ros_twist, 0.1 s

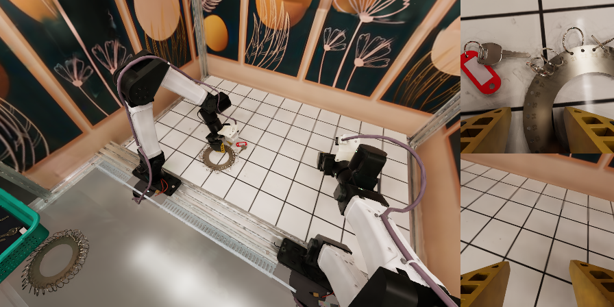R 312 -247 145, 86 24 -45, 33 -94 13, 56. L 264 142 13, -4 -49 -87, -100 7 0, 48. Camera -185 -131 637, 54 30 -79, 49 -87 0

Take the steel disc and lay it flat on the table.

right_twist: {linear: {x: 0.000, y: 0.000, z: 0.000}, angular: {x: 0.00, y: 0.00, z: 0.00}}
right_gripper: {position: 0.055}
left_twist: {linear: {x: 0.000, y: 0.000, z: 0.000}, angular: {x: 0.00, y: 0.00, z: 0.00}}
left_gripper: {position: 0.048}
